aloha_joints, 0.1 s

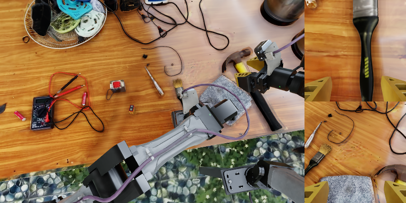R joints -17 71 49 -28 -40 -36, 330 -302 176, 66 47 -59, 57 -82 -2, 59. L joints -68 137 113 -58 -26 -68, 252 -118 28, 45 5 -89, 4 -100 -4, 52. Camera 101 27 699, 31 -5 -95, -16 -99 0
[-1.190, 2.394, 1.972, -1.012, -0.458, -1.187, 0.56, -0.300, 1.243, 0.863, -0.497, -0.699, -0.634, 0.63]

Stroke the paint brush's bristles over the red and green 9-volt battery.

[-1.189, 2.172, 1.837, -1.030, -0.541, -1.168, 0.64, -0.300, 1.243, 0.863, -0.497, -0.699, -0.634, 0.63]
